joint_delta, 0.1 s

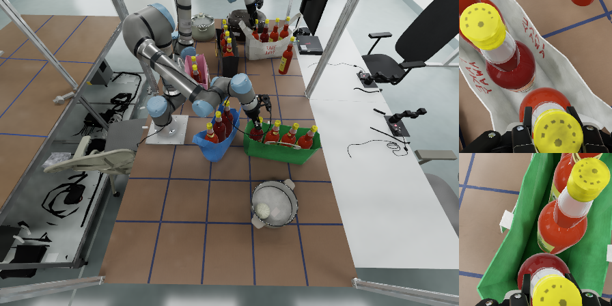R joints 57 -87 110 -131 -75 -40, 576 -504 240, 37 6 -93, 15 -99 0, 37. L joints -58 -99 -102 -54 72 50, 616 506 242, 35 -13 -93, -35 -94 0, 37. Camera 425 -1127 1007, 0 50 -86, 100 2 1

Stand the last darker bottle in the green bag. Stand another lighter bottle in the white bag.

R500503502494499500463 L499497495504501500464
